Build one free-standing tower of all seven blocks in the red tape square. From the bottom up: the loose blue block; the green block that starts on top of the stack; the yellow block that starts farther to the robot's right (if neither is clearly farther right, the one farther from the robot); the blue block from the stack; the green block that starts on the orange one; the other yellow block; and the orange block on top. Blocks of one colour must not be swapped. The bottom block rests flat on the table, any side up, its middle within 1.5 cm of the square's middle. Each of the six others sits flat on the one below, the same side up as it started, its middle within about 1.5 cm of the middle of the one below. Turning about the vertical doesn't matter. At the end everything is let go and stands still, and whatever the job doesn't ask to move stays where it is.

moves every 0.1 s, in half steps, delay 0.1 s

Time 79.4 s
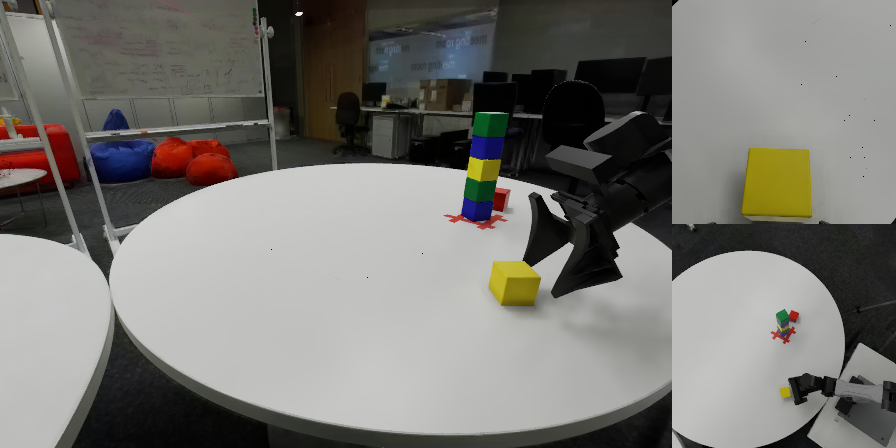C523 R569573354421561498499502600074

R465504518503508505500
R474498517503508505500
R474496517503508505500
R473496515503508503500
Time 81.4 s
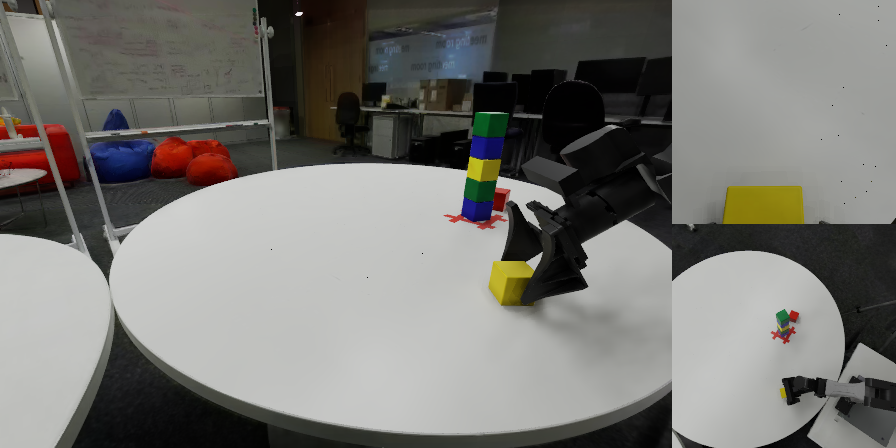C523 R561576356419559502502501600068

R501500498500500500474
R502500499500500500489
R501500498500498500489
R501500498500498500489
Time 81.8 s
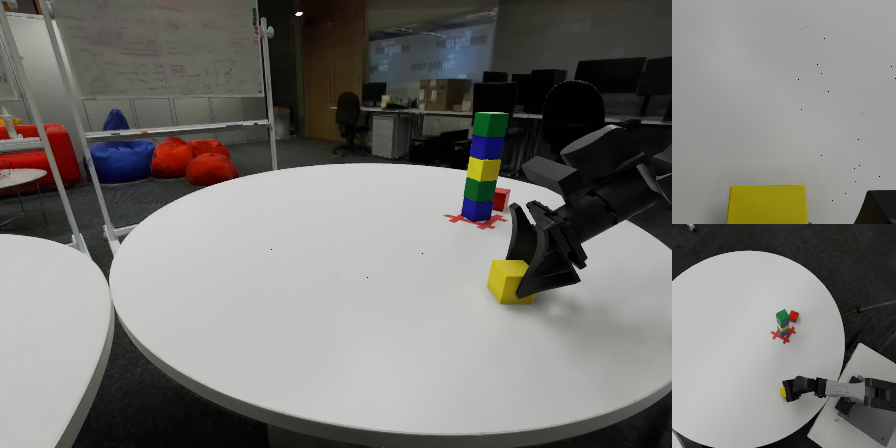C523 R561576356419559502503501600047

R501482498
R501464498
R505442509500504500490
R501422520501510502490
R509402543500522500490
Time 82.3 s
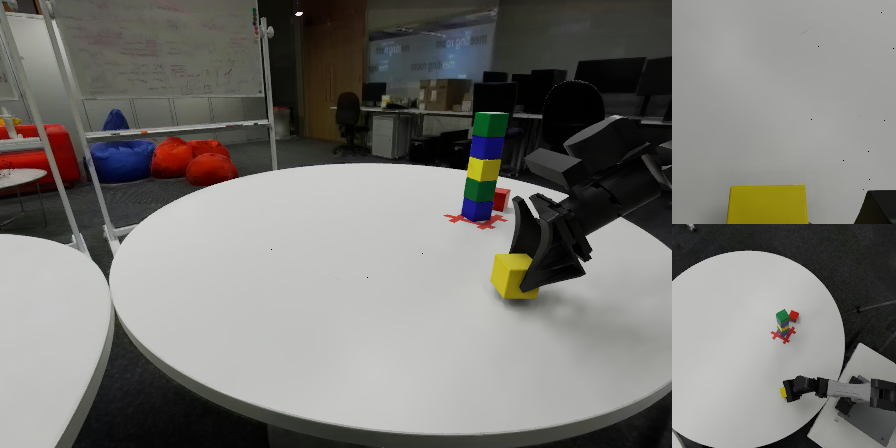C523 R562572356419559502503501600047

R521394563499534498490
R533392578497544495490
R538396581496548493490
R542408580493552489490
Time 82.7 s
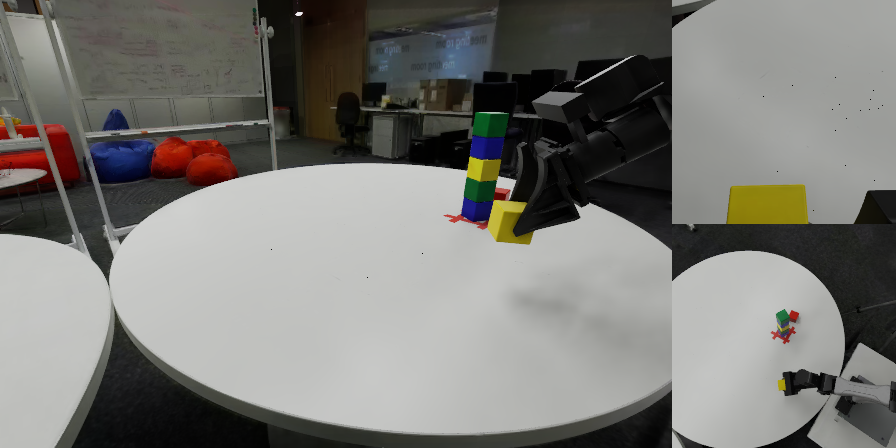C523 R561552366418555516518499598047

R546416579491554490490
R548420578491556490490
R548422580492556492490
R544426581494556491490
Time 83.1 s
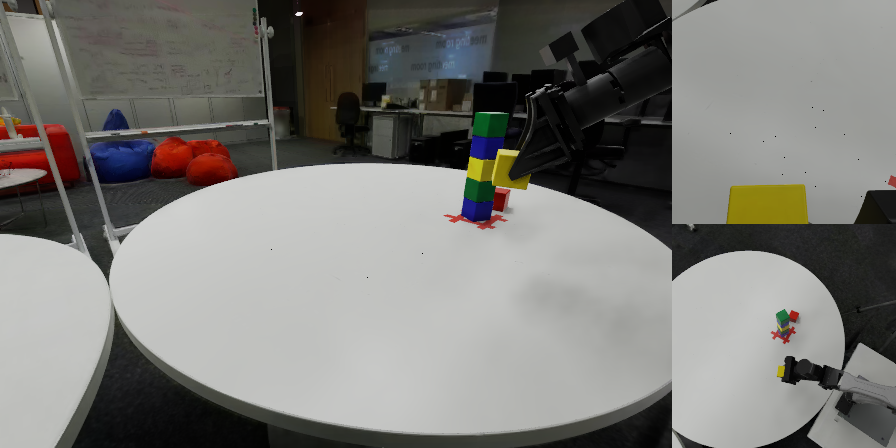C523 R565535379425555536543500590047

R543434584492556492490
R544440588491556490490
R545440590492558492490
R546440595492558492490
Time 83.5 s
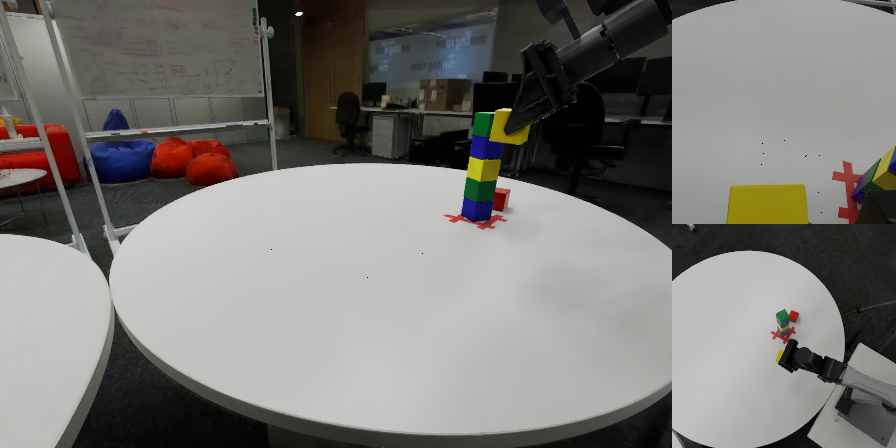C523 R569521393437556554565500576047

R549440599494558493490
R548454595494552493490
R546468587494546493490
R544478579492540492490
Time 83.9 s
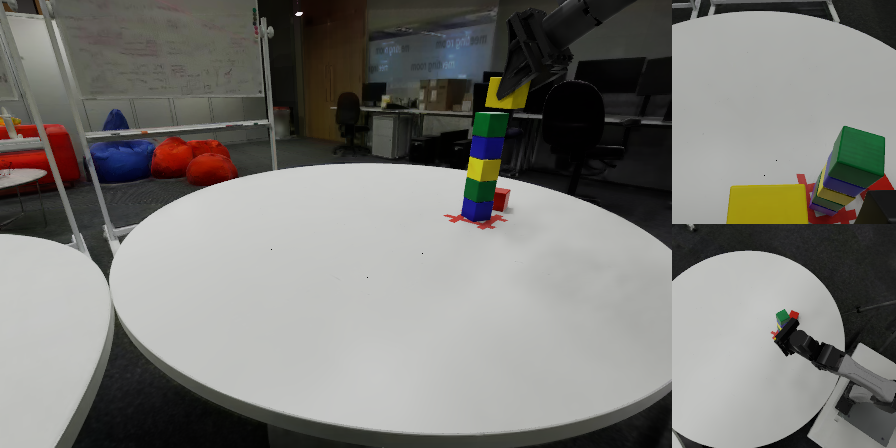C523 R573509410453556569583500556047

R532494551492528494490
R530500552494524493490
R532506549495522495490
R528502559495522495490
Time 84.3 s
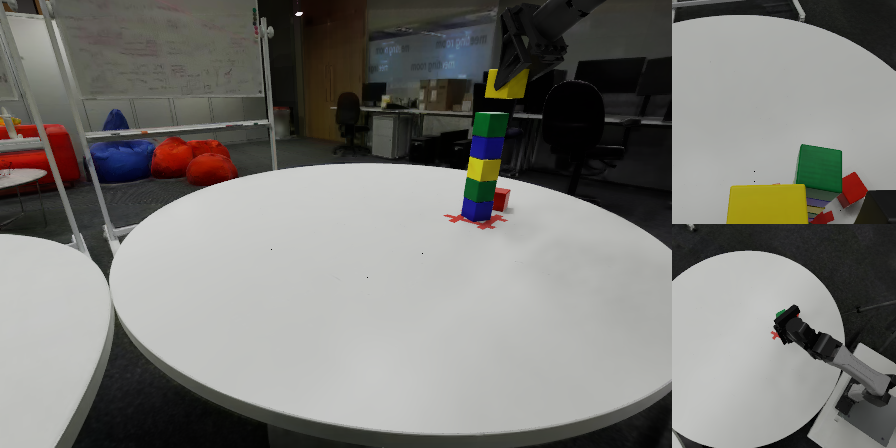C523 R576506419465558573590500543047

R526500559497520497490
R523502548497518497490
R518506535497514497490
R516508529498512499490
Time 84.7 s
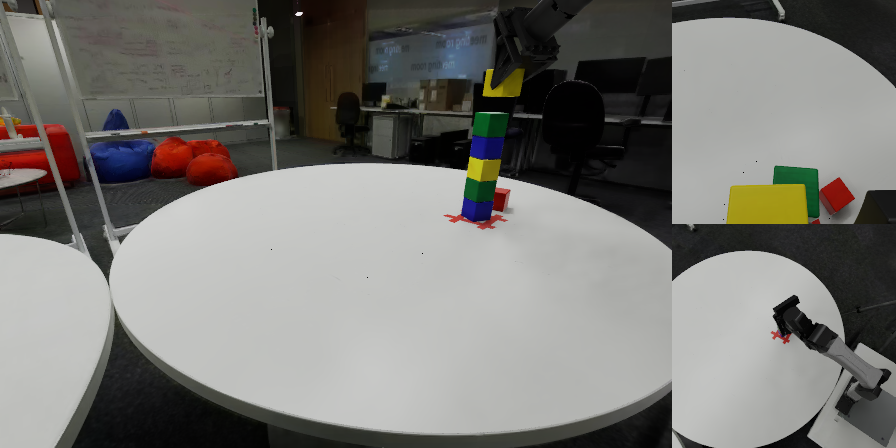C523 R579506428472559576594500535047

R515510525498510499490
R515510525498508499490
R513508526499508498490
R511506526499508498490
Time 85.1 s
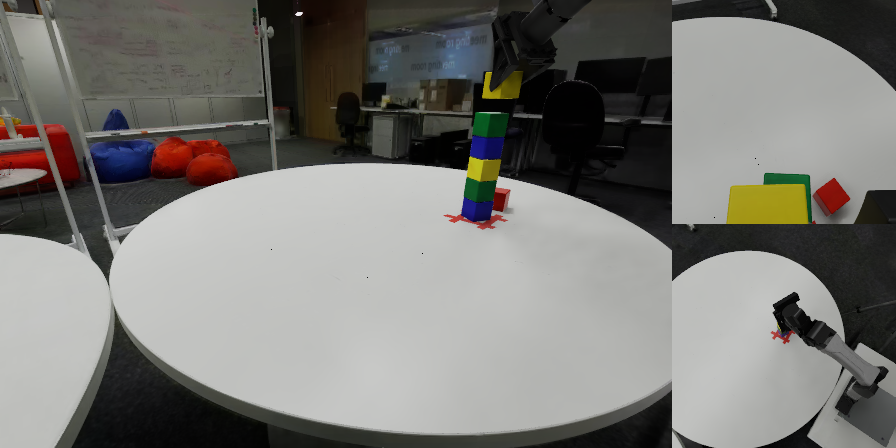C523 R580507431474559576595500532047

R511506524499508498490
R508504521499506498490
R510504514
R509502510
